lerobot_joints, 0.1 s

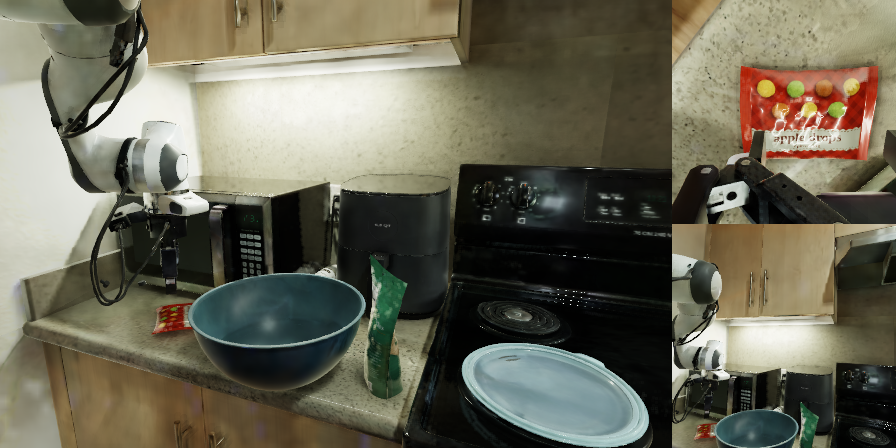R joints 20 31 10 -103 -4 136 78, 572 327 87, 0 5 -100, 71 70 3, 85. Camera -19 -323 406, 89 39 -22, 40 -92 0
{"j1.pos": 19.9, "j2.pos": 31.3, "j3.pos": 10.1, "j4.pos": -103.4, "j5.pos": -3.7, "j6.pos": 135.8, "j7.pos": 77.9, "grip.pos": 97}

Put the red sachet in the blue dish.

{"j1.pos": 21.3, "j2.pos": 32.7, "j3.pos": 8.8, "j4.pos": -101.2, "j5.pos": -6.3, "j6.pos": 133.7, "j7.pos": 81.3, "grip.pos": 98}
